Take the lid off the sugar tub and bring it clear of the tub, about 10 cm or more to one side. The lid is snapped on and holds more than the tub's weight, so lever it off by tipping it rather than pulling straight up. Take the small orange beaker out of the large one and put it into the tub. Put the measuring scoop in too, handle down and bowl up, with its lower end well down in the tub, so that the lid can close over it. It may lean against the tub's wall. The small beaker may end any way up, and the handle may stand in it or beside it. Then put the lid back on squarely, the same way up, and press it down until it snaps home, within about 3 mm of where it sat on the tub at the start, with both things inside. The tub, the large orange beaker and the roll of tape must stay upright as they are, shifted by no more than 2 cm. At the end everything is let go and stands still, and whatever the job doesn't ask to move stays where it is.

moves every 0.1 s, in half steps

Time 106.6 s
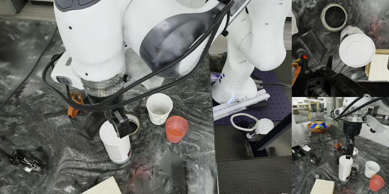C557 R480624314499600501552501414088e577556386

R512490501
R508492499
R507494498
R504498498
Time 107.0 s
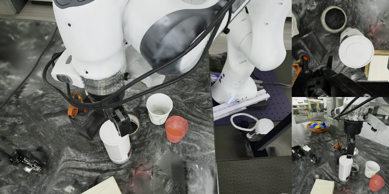C557 R481623314500600501552501414088e577556386

hold
hold
hold
hold
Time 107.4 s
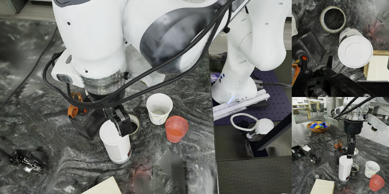C557 R481623314501600501552500415088e577556386

hold
hold
hold
hold
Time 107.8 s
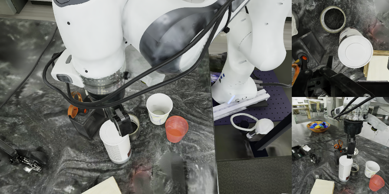C557 R481623314501600501552500415088e577556386

hold
hold
hold
hold
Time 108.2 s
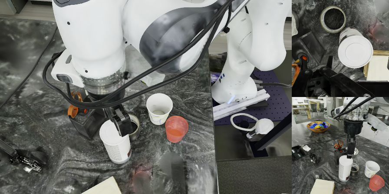C557 R481623314501600501552500415088e577556386

hold
hold
hold
hold
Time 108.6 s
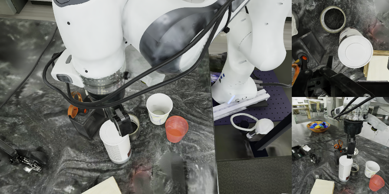C557 R481623314501600501552500415088e577556386

done
